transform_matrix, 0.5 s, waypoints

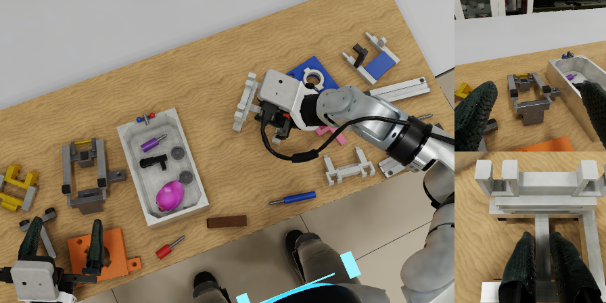R 347 -96 58, 45 54 -72, 75 -66 -2, 12. L 266 245 159, 88 -42 -22, -42 -91 4, 74. Camera 85 78 951, 24 -10 -97, -38 -92 0
right matrix: 0.479 0.754 0.449 0.347 0.531 -0.657 0.535 -0.096 0.698 -0.018 -0.715 0.058; gripper: 0.012
left matrix: 0.219 -0.423 0.879 0.266 -0.061 -0.905 -0.420 0.245 0.974 0.038 -0.224 0.159; gripper: 0.074

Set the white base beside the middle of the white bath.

right matrix: 0.464 0.757 0.460 0.351 0.530 -0.654 0.540 -0.092 0.709 -0.006 -0.705 0.058; gripper: 0.000
left matrix: 0.218 -0.426 0.878 0.266 -0.061 -0.904 -0.423 0.245 0.974 0.038 -0.223 0.159
